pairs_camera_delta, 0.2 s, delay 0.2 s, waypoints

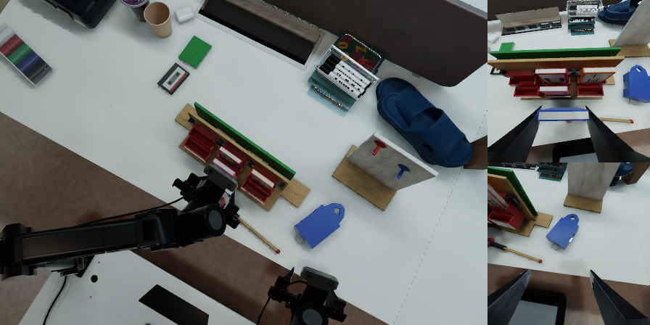R 156 271 950, 24 -51 82, 94 34 -6, 86. L -55 58 964, 39 -45 80, 81 58 -6, 63. Camera 1126, 0 -20 -98

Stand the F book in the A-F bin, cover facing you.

R: position x=+0 y=+0 z=+0 rotation rx=+0.1 ry=+0.6 rz=+0.0 grip=+1 | L: position x=-49 y=-43 z=+10 rotation rx=+0.9 ry=-1.2 rz=+0.7 grip=-13
